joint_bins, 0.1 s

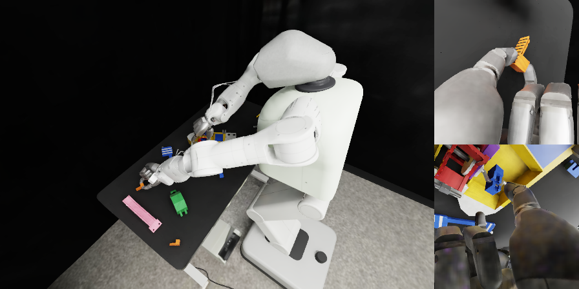R joints 100 -10 -38 76 -85 -1 -15, 464 56 107, 1 2 -100, -86 -51 -2, 47, tips -51 -68 199, -49 -126 200, -24 -79 96, -4 -83 91, 16 -88 80. L joints 79 -26 -45 36 -130 2 -22, 594 419 35, 38 79 -49, 91 -42 2, 18, tips -42 81 195, -42 107 195, -25 76 100, -5 79 94, 14 83 85. Camera -22 656 935, 36 -57 -74, -84 -54 0

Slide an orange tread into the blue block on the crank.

127 125 129 129 130 126 130 238 124 136 129 123 117 128 128 128 128 128 128 128 128 128 128 132 125 130 137 131 131 127 0 128 128 128 128 128 128 128 128 128 128 128 128 128 128 128
